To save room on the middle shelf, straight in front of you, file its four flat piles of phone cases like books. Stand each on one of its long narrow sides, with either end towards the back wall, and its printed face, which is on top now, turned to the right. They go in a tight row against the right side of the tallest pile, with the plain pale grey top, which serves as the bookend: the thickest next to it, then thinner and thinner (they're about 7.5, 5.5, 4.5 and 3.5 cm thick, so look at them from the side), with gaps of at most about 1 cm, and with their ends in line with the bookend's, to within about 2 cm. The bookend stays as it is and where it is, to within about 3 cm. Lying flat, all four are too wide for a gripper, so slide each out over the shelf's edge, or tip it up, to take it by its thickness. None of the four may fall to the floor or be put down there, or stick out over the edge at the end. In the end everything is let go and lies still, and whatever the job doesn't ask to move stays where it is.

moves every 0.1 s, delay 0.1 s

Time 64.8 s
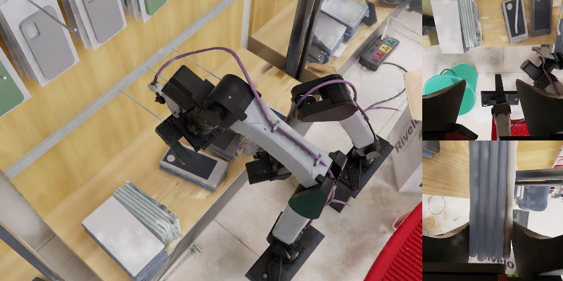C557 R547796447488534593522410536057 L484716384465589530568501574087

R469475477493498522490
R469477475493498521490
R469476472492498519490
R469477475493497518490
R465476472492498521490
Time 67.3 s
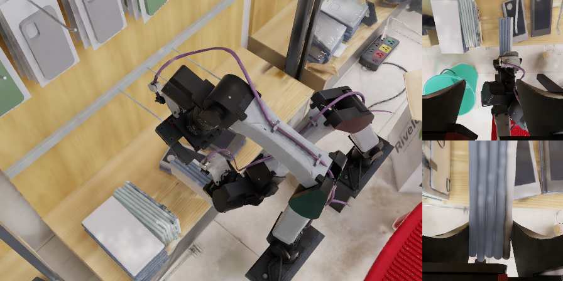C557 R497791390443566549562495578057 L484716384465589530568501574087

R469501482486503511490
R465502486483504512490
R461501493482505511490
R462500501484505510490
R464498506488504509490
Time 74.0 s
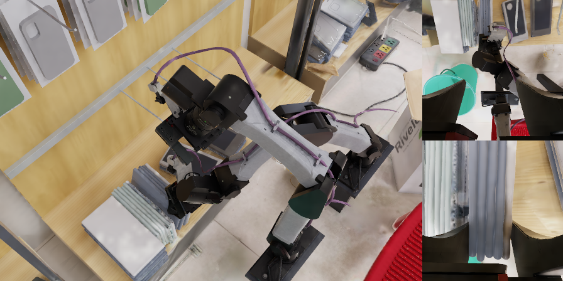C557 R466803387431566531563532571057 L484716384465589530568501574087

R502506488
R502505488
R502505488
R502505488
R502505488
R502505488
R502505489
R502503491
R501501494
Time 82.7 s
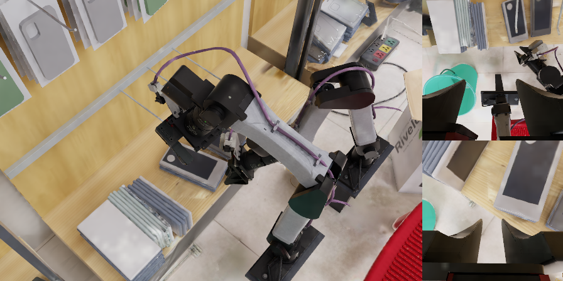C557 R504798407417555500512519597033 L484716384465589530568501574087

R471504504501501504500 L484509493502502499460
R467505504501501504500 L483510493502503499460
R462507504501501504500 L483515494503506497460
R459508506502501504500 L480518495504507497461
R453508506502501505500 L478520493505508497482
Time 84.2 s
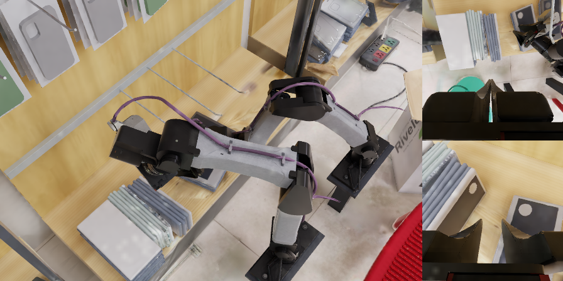C557 R465800416408539505512517598033 L462729371470585543574492567000

R469510516499497503500 L483518496507508500500
R463510522499497504500 L480522492508507499500
R473511516499498502500 L485519496506507498500
R476516516499496500500 L485519496507507499500
R474519518498495499500 L483519495508507500500
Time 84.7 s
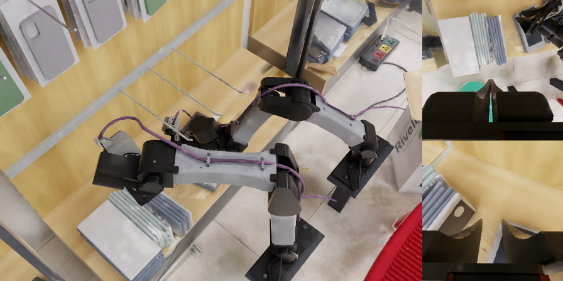C557 R453800425406534503510518598033 L455735367472583549577488563000

R470521525498494499500 L479522491509507501500
R475519523498495496500 L476527489509508501500
R478516515497494494500 L475529488510509501500
R483510505498495496500 L480523492509508501500
R486515500498496495500 L477521492510508504500
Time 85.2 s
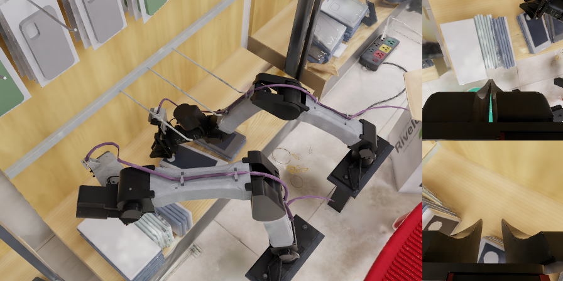C557 R444804435408540499508521598033 L447746361476579556580482558000

R491526501498497491500 L473519491511508507500
R494529502498498492500 L476514492510507506500
R496528504499499493500 L475517491510506506500
R496526504499499493500 L472518491511507507500
R495521503499499495500 L475514492510506507500
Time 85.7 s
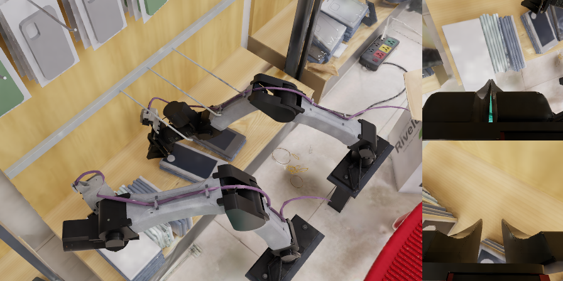C557 R442809436413550495507523597033 L439756356479574564583479552000

R498518501499499497500 L475519491511506507500
R502517499499499497500 L474520491511506508500
R503517498499499497500 L476516492510505508500
R510516494499499497500 L476520491510505508500
R518515489499499497500 L473521491511505509500
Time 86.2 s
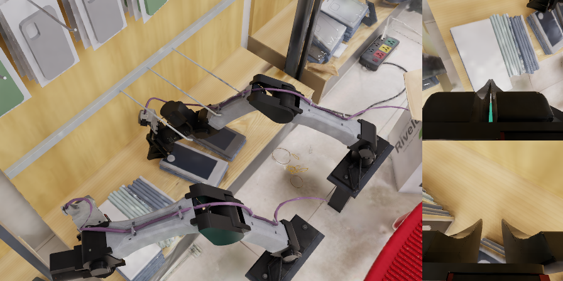C557 R442811436415553494508523597033 L432766350480567572586477546000

R521515488499499496500 L476518494510504509500
R523502484499497498500 L478523494511504508500
R529503479498496497500 L476524494511505509500
R535504475498494496500 L475526496511505509500
R535505472498493495500 L479526498511504507500
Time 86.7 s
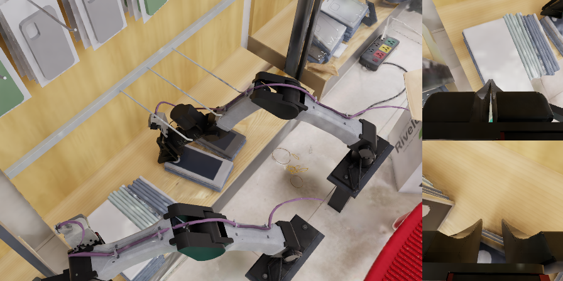C557 R453813433417555493508524597033 L422779346479558579590480539000

R526506474499494496500 L486515501509503506500
R523507475499494497500 L488507503508502506500
R522508476499494497500 L489503503507502506500
R523508477499495496500 L489504502506501505500
R520508478499495496500 L492507502506501503500
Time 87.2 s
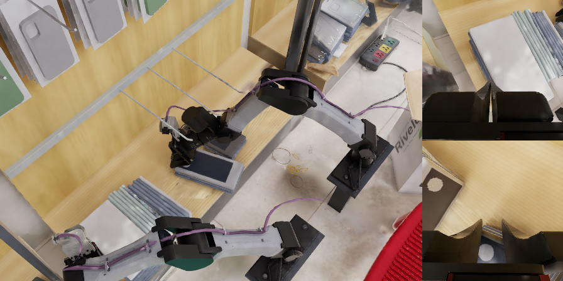C557 R461812428419557489504525597033 L419784346479553582592481535000

R518509480499495496500 L494506502506501502500
R516509482499496497500 L494504502505501502500
R515509483499496497500 L495503502505501502500
R514509483499496497500 L495502502505500502500
R514510483499496497500 L495502502505500502500
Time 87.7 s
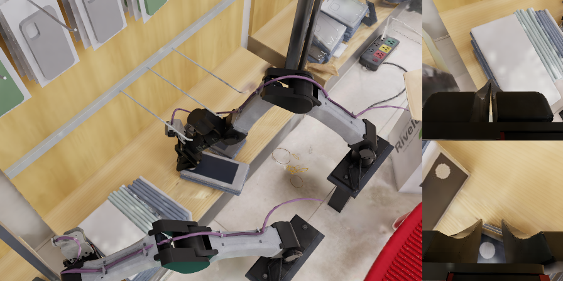C557 R466812425420558487502525597033 L417787346480552583592482534000

R515510483499496497500 L495503503505500502500
R513511484499496496500 L496503503505500502500
R511511486499497496500 L496502502505500501500
R509511487499497497500 L496501502505500502500
R509511487499497497500 L496501502504500502500
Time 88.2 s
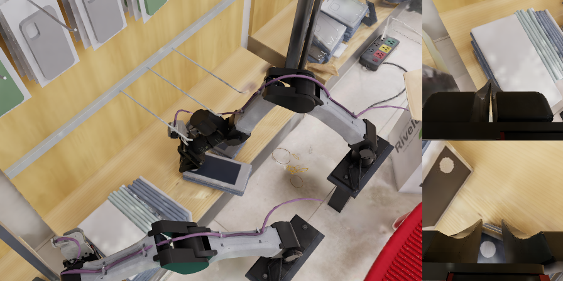C557 R468811424420558486501525597033 L417787346480551583592482534000

R508511487499497497500 L497501502504500501500
R508511488499497497500 L498501502504500501500
R508511488499497497500 L498501502504500501500
R508511488499497497500 L498501502504500501500
R508511488499497496500 L498501502504500501500
R508511488499497497500 L498501502504500501500
R507510489499498497500 L498501502504500501500
R507510490499498497500 L498501502504500501500
R506509491499499497500 L498501502504500501500
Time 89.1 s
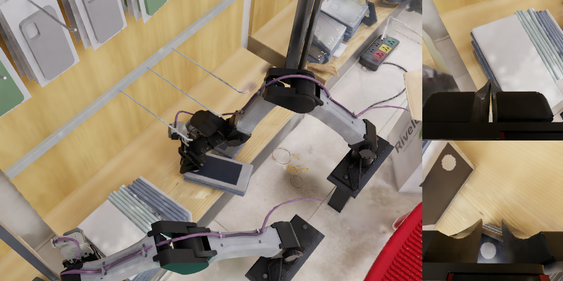C557 R469812423420558485500525597033 L417787346480551584592482534000

R506509492499499497500 L498501502504500501500
R506509492499499497500 L497501502504500501500
R506509492499499497500 L498500501
R506509492499499497500 L498499500
R506509492499499497500 L499498499
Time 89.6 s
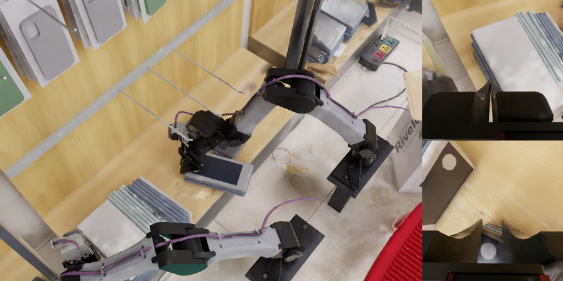C557 R469812423420558485500525597033 L416788347479548585593481533000

R505509493499499497500 L499498499
R504507496
R503506499
R502505500
R502505500
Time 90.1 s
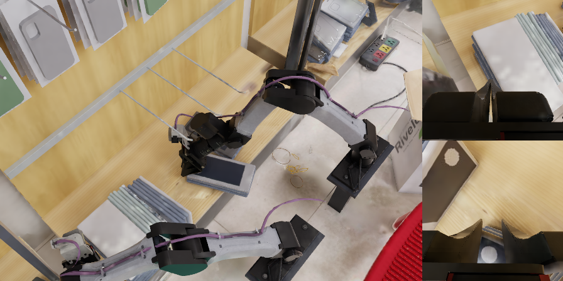C557 R470813421421559483499525597033 L416788347479548585593482533000

R502505500
R502505500
R502505500
R502505500
R502505500
R502505500
R502505500
R502504500
R502504500
R502504500
R502504500
R502504500
R502504500
R497500499500500503500 L499508500
R493495498500500506500 L499516501
R490490493501500509500 L499524501
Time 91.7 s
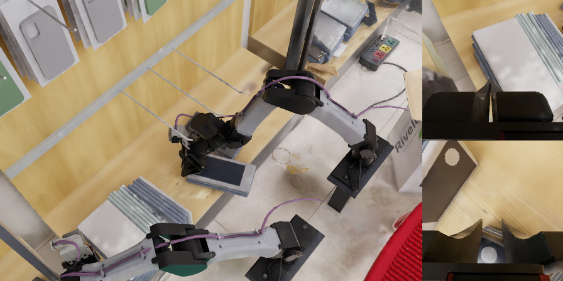C557 R469813421421558483498525597033 L416788347479547585593481533000

R488484489501500511500 L499528502
R489481483501500513500 L502531503
R490478481502501514500 L503533504
R491481486507503511500 L506534506501500497500
R490482491512505510500 L508534508501500496500
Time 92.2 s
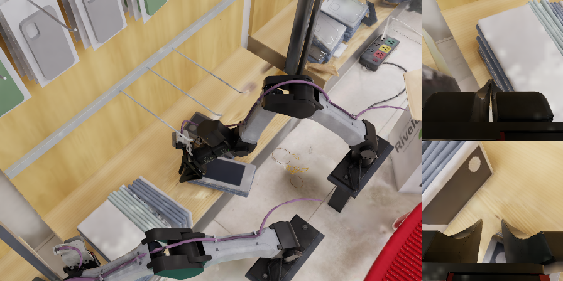C557 R469810413415548481492524597033 L414798346477548585593485533000

R492480498518507510500 L511529512501500495500
R495480502522507511500 L512524513501500495500
R501478506525507509500 L512517513501500495500
R505476507526507506500 L511510514501500496500
R507474506527507503500 L509505514501500497500
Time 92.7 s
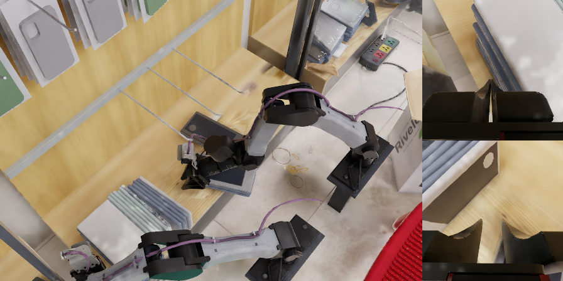C557 R472811408411546494494501600033 L416808347477548585593484534000

R507473505526507501500 L508500514501500497500
R506472504526507500540 L505494513
R501467505525507501540 L503490512
R500466505524508500536 L502487512
R499465504524508500516 L501485512
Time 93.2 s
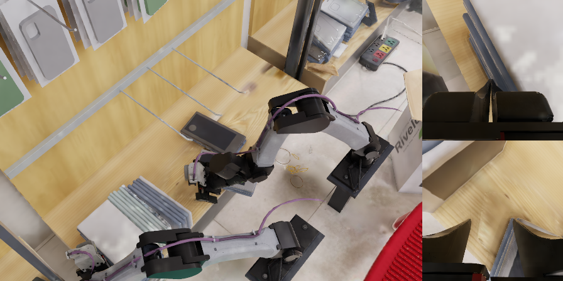C557 R481814405418557508492475597075 L418812350478547585592480534000

R498464502523508501509 L500483513
R494461501522508502500 L500481512
R493461499521508502500 L499479512
R494463498521507501500 L499479512
R496466496521507500500 L499480511
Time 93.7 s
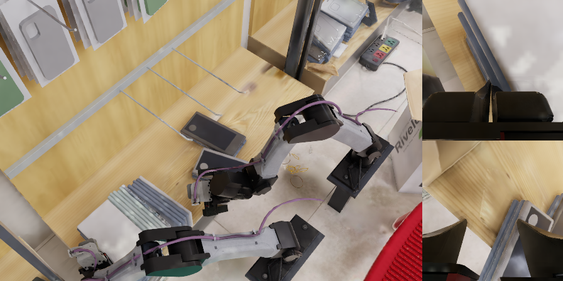C557 R489815403429565528489451586087 L419813351478547585592480534000

R496468495520506500500 L500480511
R492467494520506503500 L500481510
R494471494520506503500 L500481510
R498478495520506501500 L499481510
R499482496520506500500 L499481510
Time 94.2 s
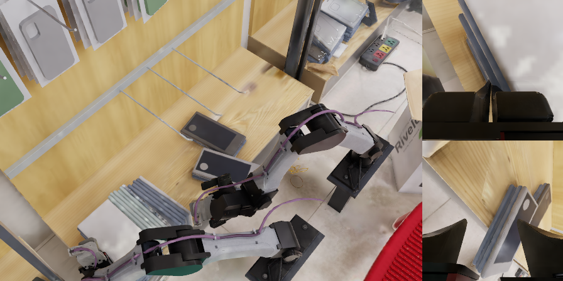C557 R497813400440565547480431570087 L419812352478547585592480535000

R497483496519506502500 L499481510
R495483495519506503500 L499481510
R494485495518505503500 L499481510
R491486495517504504500 L499483508
R488488497515504506500 L499489505
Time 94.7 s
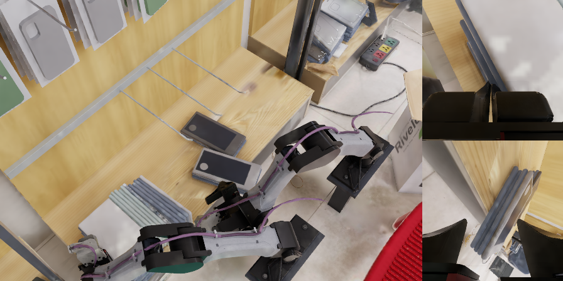C557 R505815400453558566467418547087 L419809354478548585592481534000

R485489497513503507500 L500496502
R483490496508502509500 L502501500
R482490495504501511500 L502501500
R482490494502501511500 L502501500
R481491493501501511500 L502501500
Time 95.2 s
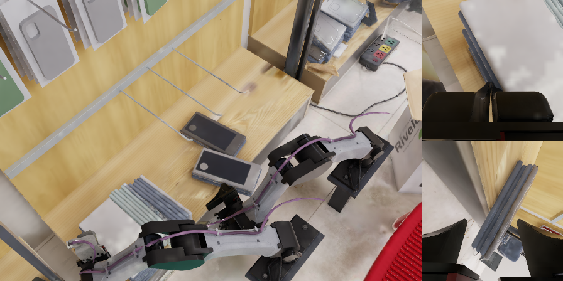C557 R506818401455552573465415539087 L418807354478548585592482534000

R482493493501501510500 L502501500
R482491493501500510500 L502501500
R482488493500500510500 L502501500
R482486493500500510500 L502501500
R483485493501500509500
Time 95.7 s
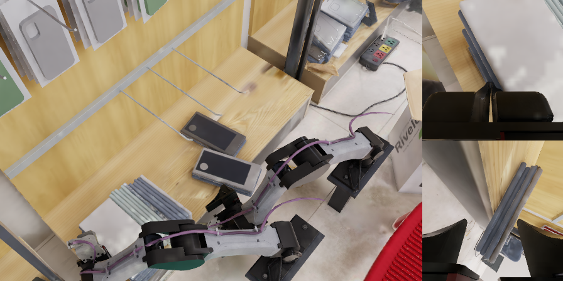C557 R506820401455551573466414539087 L418808354478548585592482534000

R483485493501500509500
R483485493501500509500
R483485494501500509500
R483485494501500509500
R483485494501500509500
R483485494501500509500
R483485494501500509500
R486487495501500507500
R491490496501500505500
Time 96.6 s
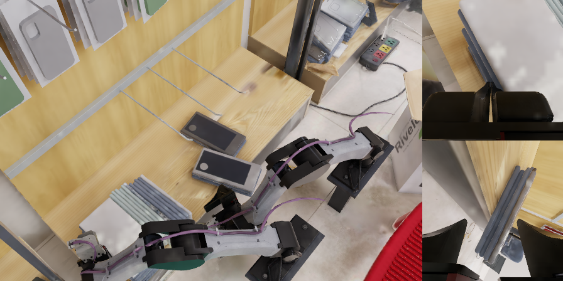C557 R503819400453549573470413538087 L419808354478548585592481534000

R495493497
R496495498
R497496498
R497496498
R497496498
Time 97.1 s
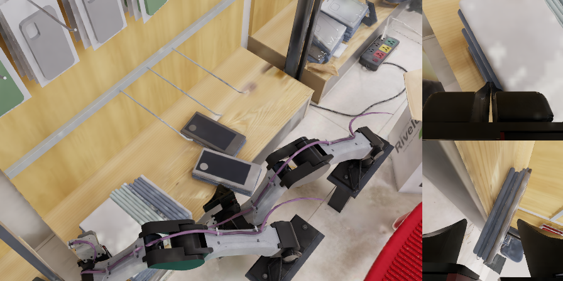C557 R502818400452547574472412537087 L419808354478548585592481534000

R497496498
R497496498
R497496498
R497497498
R497497498
R497497498
R498497498
R498497499
R498497499
R498497499
R498497499
R498497499
R498497499
R498497499
R498498499
R499498499
R499498499
R499498500
R499498500
hold
R499498500
R499498500
R499498500
R505500506501502501500 L500500501
R511503512503504502500 L500500501
R514504516505505503500 L501500502
R518506519508506503500 L501500503
R521508521510506502500 L501500504
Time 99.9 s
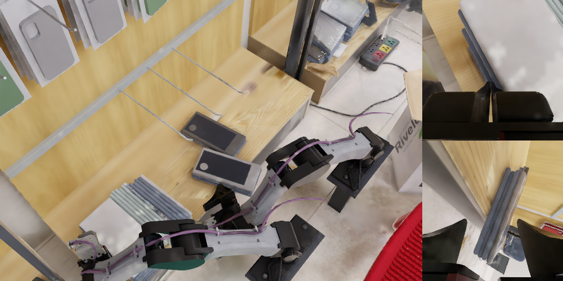C557 R502816400451543576478410537087 L419808354478547585592482534000

R522511522511506503500 L501500505
R524513524511505503500 L501500505
R526513525511505502500 L501500505
R527512527510504500500 L501500504
R527512526508504499500 L501500504
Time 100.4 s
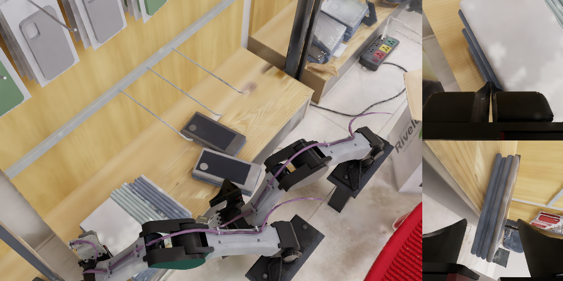C557 R506815405452532582486405529087 L419808354477547585592481535000

R526512525506503498500 L500500504
R522512522505503497500 L500501504
R520510521504503496500 L500500504
R517508519503503497500 L500500504
R518508519503503497500 L500500504
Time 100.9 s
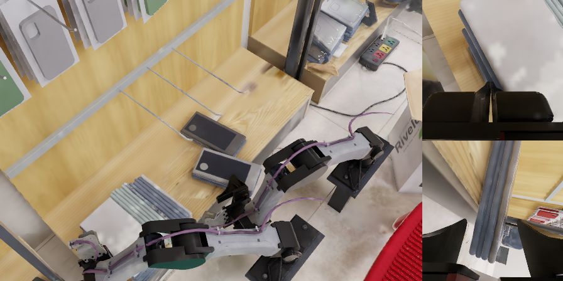C557 R511817409454528584488404526087 L419808354477547585592481535000

R517506518503503497500 L500500504
R516505517502503497500 L500501504
R513504515502502498460 L500501504
R511504512501502498460 L500501504
R509502510502502497460 L500500504
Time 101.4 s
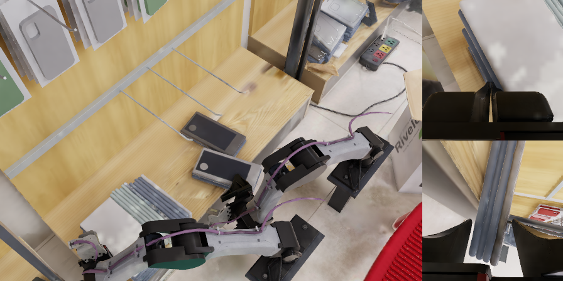C557 R514818412455527585489404525062 L419808354477547585592481535000

R509503509501502496460 L500500504
R508505508499502496460 L500500503
R508507508498502496460 L500501502
R508507508498502495460
R509507508499502495490
